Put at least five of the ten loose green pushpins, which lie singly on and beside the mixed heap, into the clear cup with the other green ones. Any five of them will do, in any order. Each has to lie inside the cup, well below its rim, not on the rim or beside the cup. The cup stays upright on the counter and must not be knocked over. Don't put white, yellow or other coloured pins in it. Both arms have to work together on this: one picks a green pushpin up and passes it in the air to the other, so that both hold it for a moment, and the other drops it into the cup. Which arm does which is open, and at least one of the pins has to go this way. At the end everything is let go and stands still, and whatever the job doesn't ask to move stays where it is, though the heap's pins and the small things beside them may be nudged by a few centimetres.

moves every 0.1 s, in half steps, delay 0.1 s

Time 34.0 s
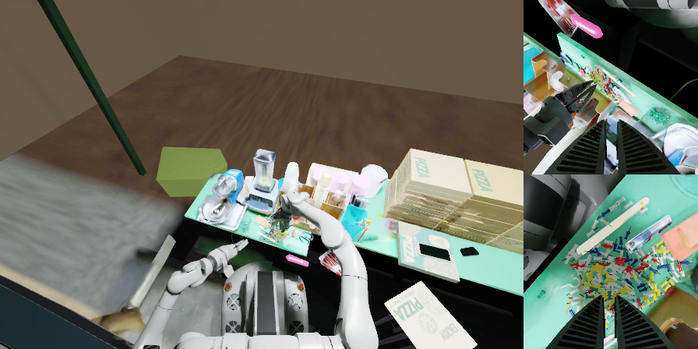C547 R529809420498600508463492593013e574697344 L480772385554550568423561516014e390742257

R502510501
R502510501
R503510502
R502506504
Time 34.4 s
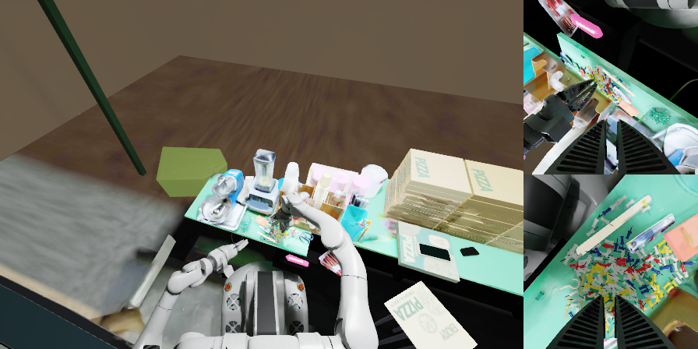C547 R529811420498600508463492593014e574698344 L480772385554550568423561516014e390742257

Re496492502
Re496490502
hold
hold
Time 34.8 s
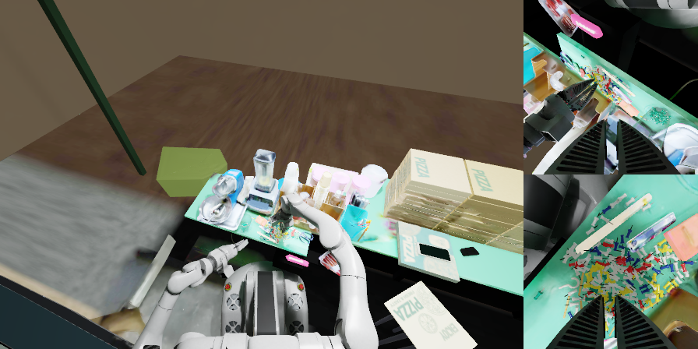C547 R529811420499600508463492592014e573697344 L480772385554550568423561516014e390742257

hold
hold
R500500500500500500487
R500500500500500500487
hold
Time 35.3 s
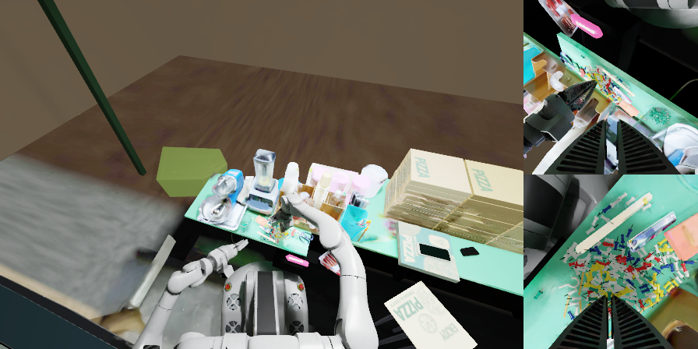C547 R529811420499600508463492592004e573697344 L480772385554550568423561516014e390742257

hold
hold
R475468504508500503497
R451434507515500506497
R433418511524500507497
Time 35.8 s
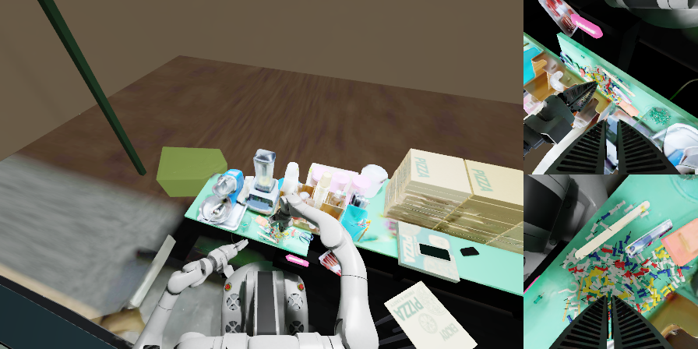C547 R526808420497599511462489592004e574694344 L480772385554550568423561516014e390742257

R421420515530502506497
R416426514531502508497
R416428514531502508497
R419428511530502506497
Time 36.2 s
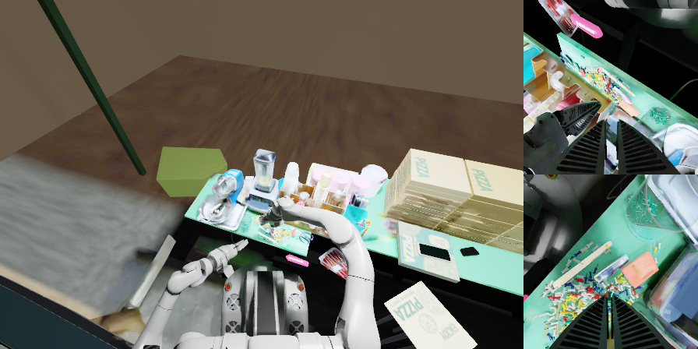C547 R509794423492595530464469588004e575681343 L480772385554550568423561516014e390742257

R419430511530500506497
R417432510530500506497
R415434508530500506497
R450460504518500503497
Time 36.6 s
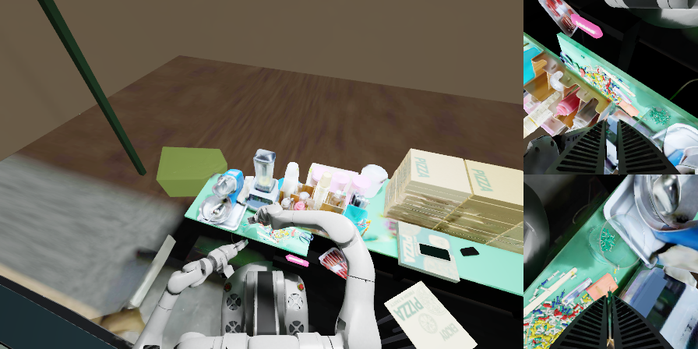C547 R492780426487586549466449579004e572676343 L480772385554550568423561516014e390742257

R487486501
R502496501
R502496501
R502496501
R502496501
hold
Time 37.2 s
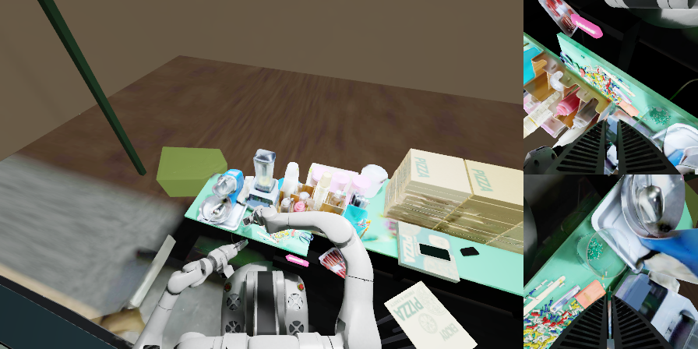C547 R488777426486583553467445577004e569675343 L480772385554550568423561516014e390742257

hold
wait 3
R491506506e493510503
R469524520e470536508
R444552531e443568511
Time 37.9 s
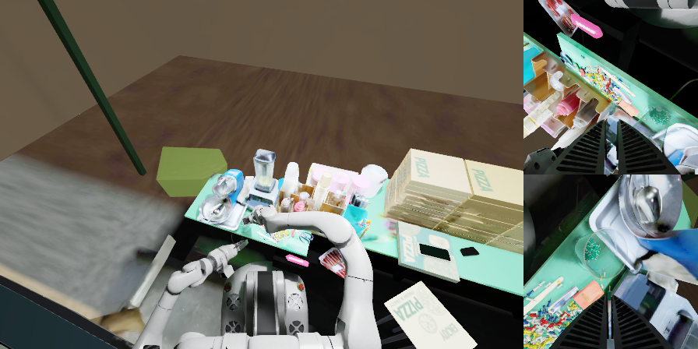C547 R486777428486583554467445577004e567677343 L480772385554550568423561516014e390742257

R424576527e425592508
R418586515e420598499
R427582499e430588492
R450560491e455560490
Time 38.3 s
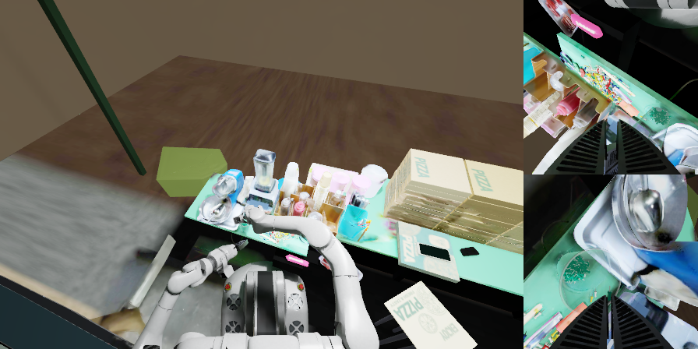C547 R474788434487583555468444576004e555691344 L480772385554550568423561516014e390742257

R475534490e482530494
R492512494
R495504497
R497502498
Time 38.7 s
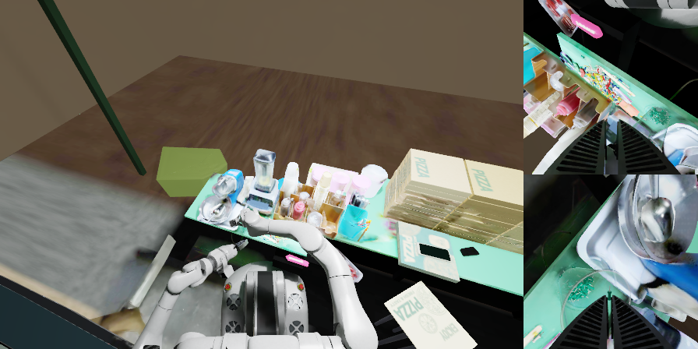C547 R470793433487583554468445577004e550698343 L480772385554550568423561516014e390742257

R497504498
R497504498
R497502498
hold
hold
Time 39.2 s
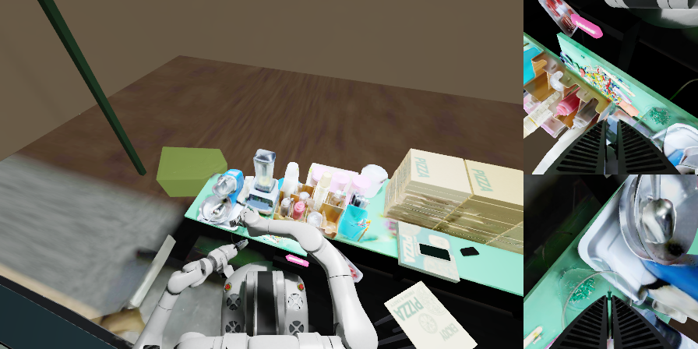C547 R469794433486583554467445577004e550698343 L480772385554550568423561516014e390742257

hold
hold
R500500500500500500514
R500500500500500500512
R500500500500500500510
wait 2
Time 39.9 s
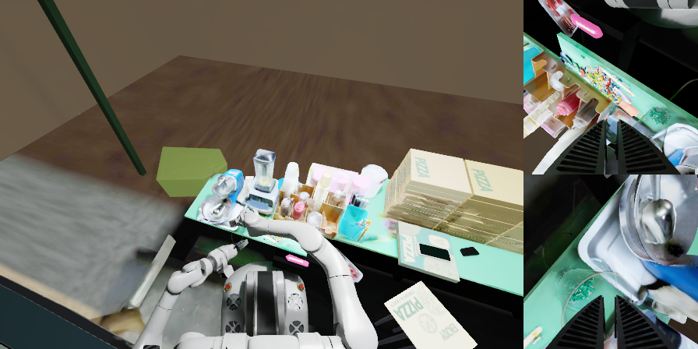C547 R469794433486583554467445577014e550698343 L480772385554550568423561516015e390742257

hold
R511468488497502500500
R523436477493504500500
R550428482482510497500
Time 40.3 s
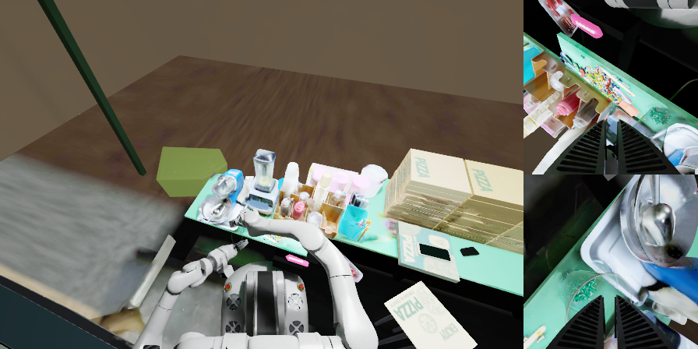C547 R469791430486584552467447578014e551696343 L480772385554550568423561516015e390742257

R565436488473514496500
R566440493471514496500
R566444493471512496500
R542466500482508497500
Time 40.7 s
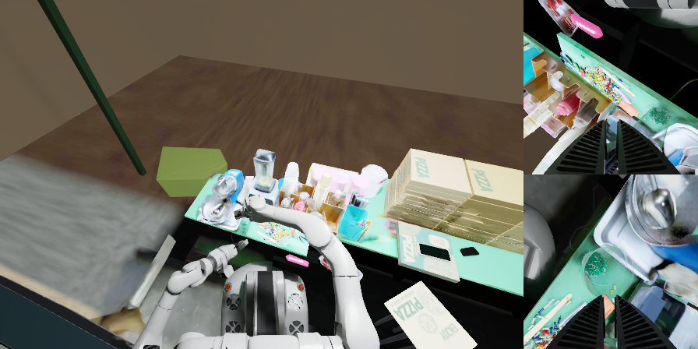C547 R481780426492593536472464589014e554686344 L480772385554550568423561516015e390742257

R512484504
hold
hold
hold
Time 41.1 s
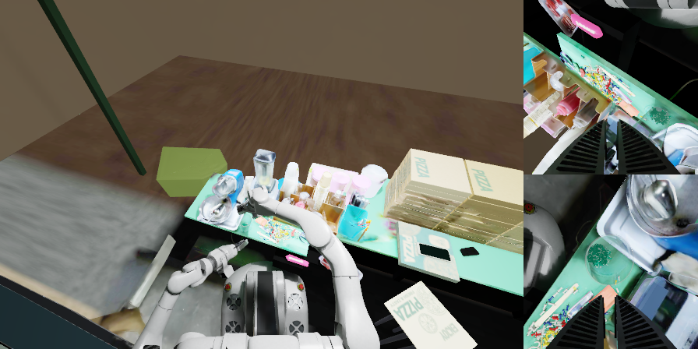C547 R485776427494595532474468591014e553684344 L480772385554550568423561516015e390742257

hold
hold
hold
R534538497491504499500e510518503
R609618485473512496500e533562506
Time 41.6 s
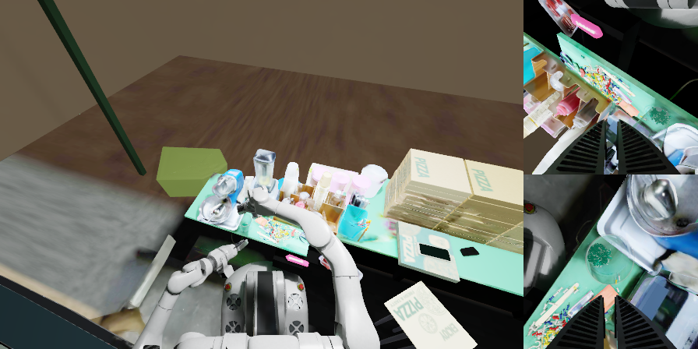C547 R486777426494595531474469591014e554686344 L480772385554550568423561516015e390742257

R674680462457518494500e553600506
R660660454463514493500e547592499
R582582475482506497500e524548497
R521526491
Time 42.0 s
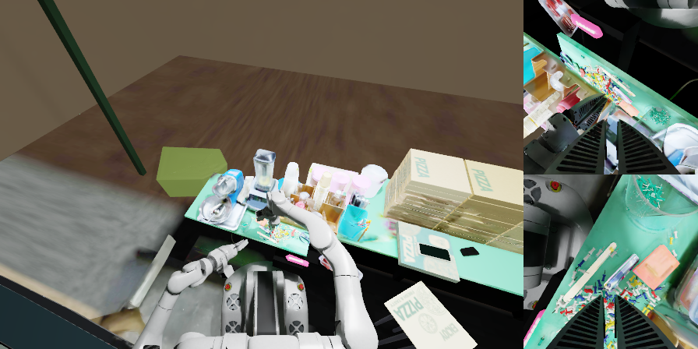C547 R512804420500600509482491598014e561698344 L480772385554550568423561516015e390742257

R503504500
hold
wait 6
R500506500
R500510500
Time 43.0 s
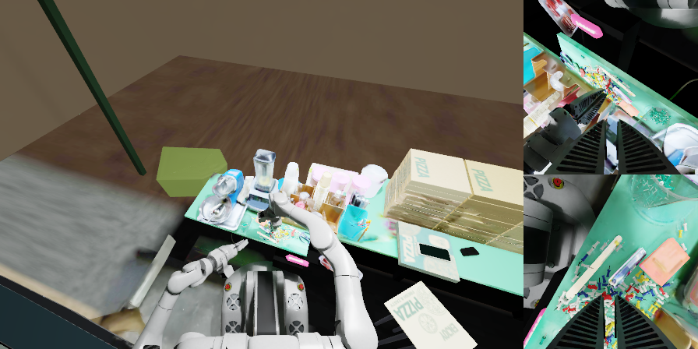C547 R514806419499600508482492598014e562700344 L480772385554550568423561516015e390742257

R500510500
R499508502
R499508502
R499508502
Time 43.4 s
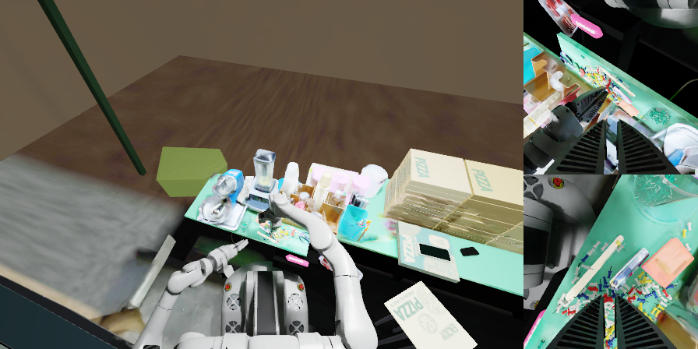C547 R513808419499600508482492598014e562701344 L480772385554550568423561516015e390742257

R500508503
R500508503
R500508503
R500508503
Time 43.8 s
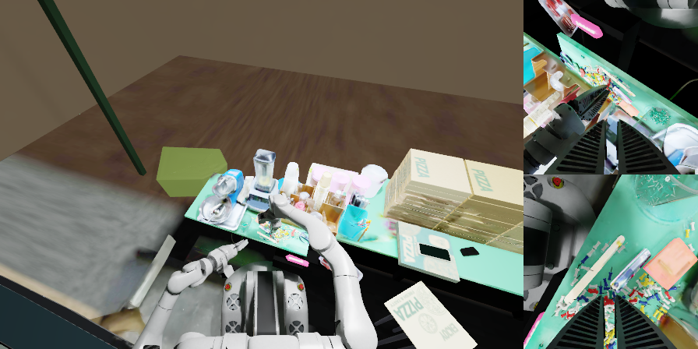C547 R513809419499600508482492598014e561702344 L480772385554550568423561516015e390742257

R502508504
R502508504e488498499
R502504504e490494500
R497496505
